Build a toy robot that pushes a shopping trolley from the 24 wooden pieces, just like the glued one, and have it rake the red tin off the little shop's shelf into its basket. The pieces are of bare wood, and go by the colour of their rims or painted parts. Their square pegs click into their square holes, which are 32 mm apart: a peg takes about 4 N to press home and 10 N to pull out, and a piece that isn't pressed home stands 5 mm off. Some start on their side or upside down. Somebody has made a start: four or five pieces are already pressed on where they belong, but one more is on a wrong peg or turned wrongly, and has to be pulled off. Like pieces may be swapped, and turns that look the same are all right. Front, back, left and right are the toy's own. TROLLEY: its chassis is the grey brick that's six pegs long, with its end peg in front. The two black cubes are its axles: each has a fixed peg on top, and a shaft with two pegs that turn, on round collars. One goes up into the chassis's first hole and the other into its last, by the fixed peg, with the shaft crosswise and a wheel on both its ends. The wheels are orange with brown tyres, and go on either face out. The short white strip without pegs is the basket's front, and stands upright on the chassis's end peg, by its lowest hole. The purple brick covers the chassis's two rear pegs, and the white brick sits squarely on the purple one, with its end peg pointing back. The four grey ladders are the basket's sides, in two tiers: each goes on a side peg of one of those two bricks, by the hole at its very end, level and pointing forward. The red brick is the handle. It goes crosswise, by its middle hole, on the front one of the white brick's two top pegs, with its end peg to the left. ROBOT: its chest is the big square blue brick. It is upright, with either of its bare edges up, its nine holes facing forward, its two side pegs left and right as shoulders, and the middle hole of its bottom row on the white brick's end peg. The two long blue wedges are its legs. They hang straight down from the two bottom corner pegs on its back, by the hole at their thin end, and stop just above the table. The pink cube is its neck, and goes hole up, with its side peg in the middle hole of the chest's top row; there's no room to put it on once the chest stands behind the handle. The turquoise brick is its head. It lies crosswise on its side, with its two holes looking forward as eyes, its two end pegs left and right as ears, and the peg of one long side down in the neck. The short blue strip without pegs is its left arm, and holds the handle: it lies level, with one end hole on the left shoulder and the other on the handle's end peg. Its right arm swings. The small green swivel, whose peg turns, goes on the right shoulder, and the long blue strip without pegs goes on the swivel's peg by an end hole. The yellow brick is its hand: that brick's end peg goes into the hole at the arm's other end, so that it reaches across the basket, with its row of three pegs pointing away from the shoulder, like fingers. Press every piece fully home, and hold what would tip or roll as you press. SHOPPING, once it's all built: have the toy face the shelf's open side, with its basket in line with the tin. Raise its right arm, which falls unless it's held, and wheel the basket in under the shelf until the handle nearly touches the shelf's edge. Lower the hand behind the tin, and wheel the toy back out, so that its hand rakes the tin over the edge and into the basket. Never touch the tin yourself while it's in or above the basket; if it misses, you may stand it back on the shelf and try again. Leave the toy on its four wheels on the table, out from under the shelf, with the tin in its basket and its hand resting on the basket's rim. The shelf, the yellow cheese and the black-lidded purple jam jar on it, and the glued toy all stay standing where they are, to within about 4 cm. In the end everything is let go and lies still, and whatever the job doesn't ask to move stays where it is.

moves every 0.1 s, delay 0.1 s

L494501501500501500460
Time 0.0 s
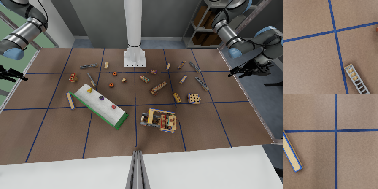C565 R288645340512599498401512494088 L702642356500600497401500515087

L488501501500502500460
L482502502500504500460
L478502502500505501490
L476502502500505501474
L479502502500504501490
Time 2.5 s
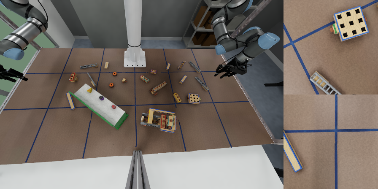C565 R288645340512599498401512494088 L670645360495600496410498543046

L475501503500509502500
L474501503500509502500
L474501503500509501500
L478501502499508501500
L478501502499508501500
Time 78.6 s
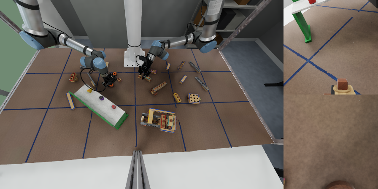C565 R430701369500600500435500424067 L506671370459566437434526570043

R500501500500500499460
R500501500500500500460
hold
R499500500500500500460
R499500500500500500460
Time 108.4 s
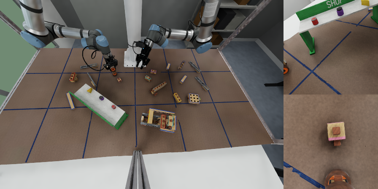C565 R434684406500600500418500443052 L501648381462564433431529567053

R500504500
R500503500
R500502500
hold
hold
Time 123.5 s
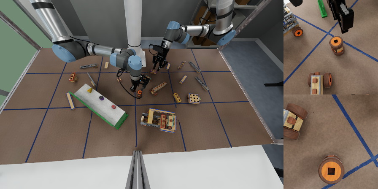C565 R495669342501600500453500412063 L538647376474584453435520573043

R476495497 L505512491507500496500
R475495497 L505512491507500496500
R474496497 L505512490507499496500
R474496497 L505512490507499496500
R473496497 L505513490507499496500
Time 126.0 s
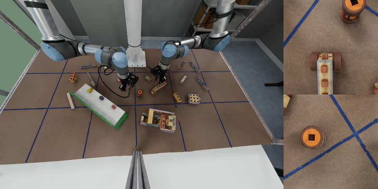C565 R477664341501600500453500412063 L546670360497600492437505577043

L504509492504500498500
L503508493503500498500
L503507493503500498500
L503506493
L503506494
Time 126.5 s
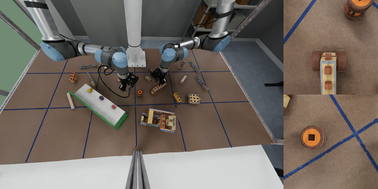C565 R477664341501600500453500412063 L547673358499600495437503577043

L503505494502500499500
L503505495
L502505495
L502504495502500499500
L501504496
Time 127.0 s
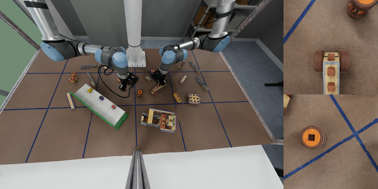C565 R477664341501600500453500412063 L548674356500600497437502578043

L501503496
L501503496
L502503496
L502502496501499499500
L501502497
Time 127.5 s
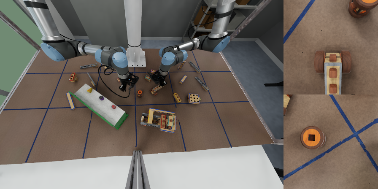C565 R477664341501600500453500412063 L548675355501600498437502578043

L501502497
L501503497
L502503497501500499500
L502503496
L501502496
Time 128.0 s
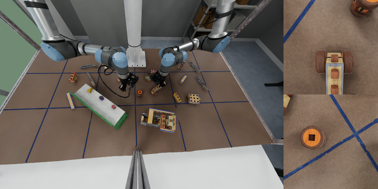C565 R477664341501600500453500412063 L548676355502600499437501577043

L501501497
L501501498
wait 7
L500505500
L500510500501500500500
L500514499
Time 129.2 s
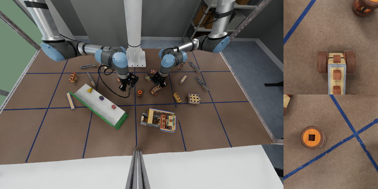C565 R477664341501600500453500412063 L549677354502600500437502577043

L499516500
L499517500
L499516501
L499513501
L499512501
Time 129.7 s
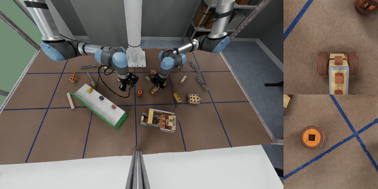C565 R477664341501600500453500412063 L549682354502600501436501577043

L499512501
L500511501
L500511500
L500510500
L501510500
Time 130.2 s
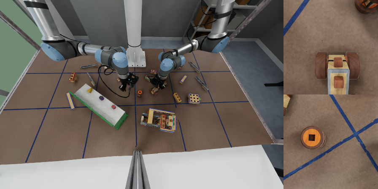C565 R477664341501600500453500412063 L549685354502600501437500577043

L500509500
L500508501
L500508501
L500506501
L501506501
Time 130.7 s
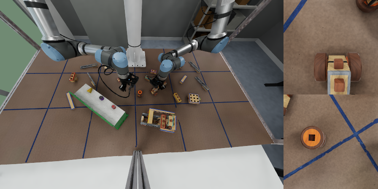C565 R477664341501600500453500412063 L549687354502600501437500577043

L501505500
L501505500
L501505500
L500506500
L500506501
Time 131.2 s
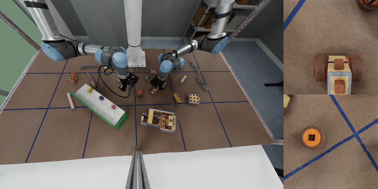C565 R477664341501600500453500412063 L549688354502600501437500577043

L500506501
L500505501
L500505500
L501505500
L501505500
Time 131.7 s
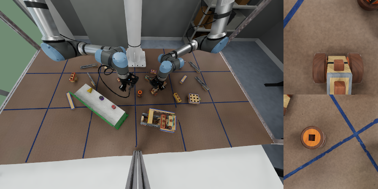C565 R477664341501600500453500412063 L549690354502600501437500577043

L500504500
L500503501
L500502501500500500460
L500501501500500500460
L500501500500500500460
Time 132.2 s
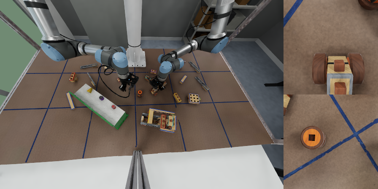C565 R477664341501600500453500412063 L549690354502600501436500577043

hold
L501501500500500499467
L501501500500500499467
L501501500500500499467
hold
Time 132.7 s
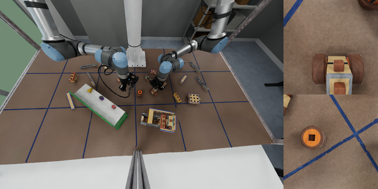C565 R477664341501600500453500412063 L548690354502600501436501577032

hold
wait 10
R497497504496498499495
R494494507493495497495
R491490511489493496495
R492491511490493496490
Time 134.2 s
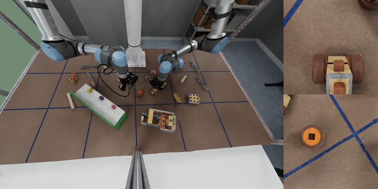C565 R476663341502600497455498411061 L548690354502600501436501577032

R492489512487492495500
R491489513485491495500
R492489512485491495500
R492488513482490494504
R491487513480488493505
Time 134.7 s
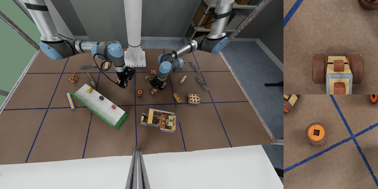C565 R473660345507598482462486408053 L548690354502600501437501577032

R493489511483490494505
R493489511482489494505
R493488512480488493500
R493488512480488493500 L501495501
R493488512479488493500 L501489501
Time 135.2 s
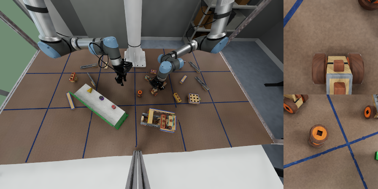C565 R470657348517592465472470409058 L548690354502600501437501577032

R493489511481489494500 L501484501
R494490509484490495500 L498479500
R495491508486492495500 L496476499502499499490
R496493507488493496500 L494475499503498499490
R497493506489494496500 L492474499504498499490
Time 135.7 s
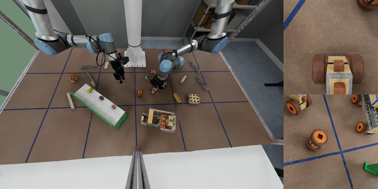C565 R468654351526583451479456413058 L549686354503600502436501577032

R497494506490494496500 L492474499504498499490
R498495505491495497500 L492476499504498499490
R498495505492495497500 L489478499505497498490
R498495504493495497500 L486480499505497498490
R498496504493495498500 L483481499506497497490
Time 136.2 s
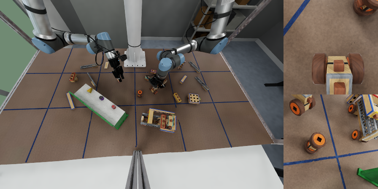C565 R467653353531577445483448416058 L546679354505600506434499575032

R498496504493496498500 L482482499506497497490
R498496504493496498500 L482483499506497497490
R498496504493496497500 L481482499506497497490
R498496504493496497500 L481482499506497497490
R498496504494496498500 L482484499506497498490
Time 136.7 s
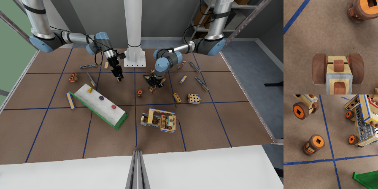C565 R466652354536573441485442420058 L541674354508599512432497573032

R498496504494496498500 L481485499506497498490
R498496504494496498500 L481486499506497498490
R498496504494496498500 L479487498506497497490
R498496504493496497500 L479487498506497497490
R498496504493496497500 L478487498506497497490
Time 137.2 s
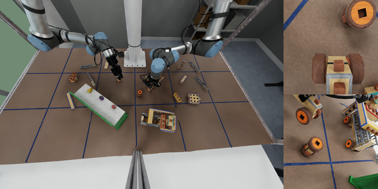C565 R466650355540568438487438423058 L535670354511598519430494571032

R498496504493496497500 L478486498505497497490
R498497504493496498500 L477486498505497498490
R498497504494496498500 L479487499505497498490
R498498504494496498500 L479488499505497498490
R498498504494496498500 L479489499505497498490
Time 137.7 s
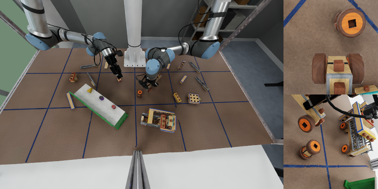C565 R465649356544562435488433427058 L529667353513596524427493568032

R498498504493496498500 L478489498505497498490
R497497504493496498500 L477489498505497498490
R497497505493496498500 L477488498506497497490
R497497505493496498500 L477488498506497497490
R497497505493496498500 L477488498506497497490
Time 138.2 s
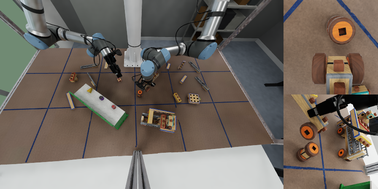C565 R464648357548557433490428432058 L522664353515594530425491566032

R497498504494496498500 L479489498505497498490
R497498504494496498500 L478489498505497498490
R497498504494496498500 L478489498504497498490
R497497504493496498500 L477489498505497498490
R497497505493496498500 L477489498505497498490
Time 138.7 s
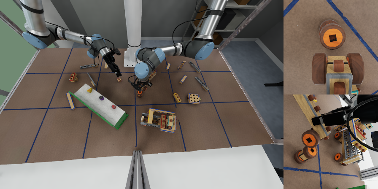C565 R463647358552551432491424436058 L516662353516592535423490563032

R497497505493496498500 L476489499505497498490
R497497505493496498500 L476489499505497498490
R497497505493496498500 L476489499505497498490
R497497504494497498500 L478490499504498498490
R497497504494497498500 L478490499504498498490
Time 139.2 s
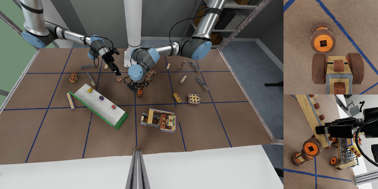C565 R462645360556544430492419442058 L509659352518590540421489560032

R497497505494496498500 L478490499504498498490
R497497505494496498500 L477489499505498498490
R496497506493496498500 L476489500505498498490
R496496506493496498500 L475489500505498498490
R496496506493496498500 L475489500505498498490
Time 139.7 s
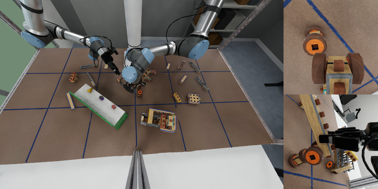C565 R461644361560539430492416447058 L503656352519588544419488558032

R496496506493496498500 L475489500505498498490
R496497505494496498500 L477490500504498499490
R496497505494496498500 L478490500504498499490
R496496506494496498500 L477490500504498499490
R495496507494496498500 L477489500504498499490
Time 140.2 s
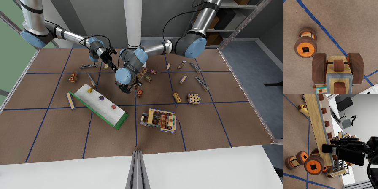C565 R460643363564532430492412453058 L496654351520585549418487556032

R495495507494496498500 L477489500504498499490
R495495507494497498500 L478489500503498499490
R495496506494497498500 L479490500503498499490
R496496506494497498500 L480490500503498499490
R496497505495497498500 L482491500503498499490
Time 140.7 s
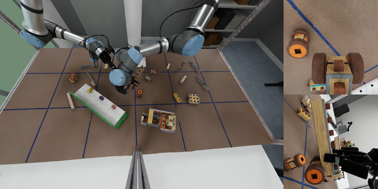C565 R459641364566527430492410458058 L490651351520583552417487554032

R497497505496497499500 L483492500503498499490
R497498504497498499500 L486493500
R498499503 L487493500
R499500502 L488493500
L489494500501500499490
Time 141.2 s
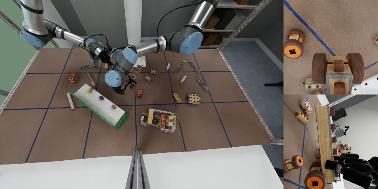C565 R458640365568524431492408461058 L486650351520582554416487552032

L490494500
L490494500501500500490
L491494500501499500490
L492495500
L493495500
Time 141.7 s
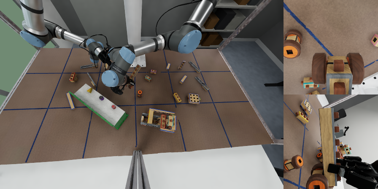C565 R458640366568523431492408461058 L484648351521581555415487552032

L493495501
L493496500501500500490
L493496500
L494496500
L494496500
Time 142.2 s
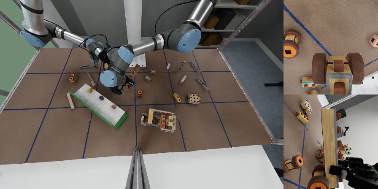C565 R458640366568523431492408461058 L483648351521581555415487551032

L494496501
L494496501501499500490
L494496501
L494496500
L494496500
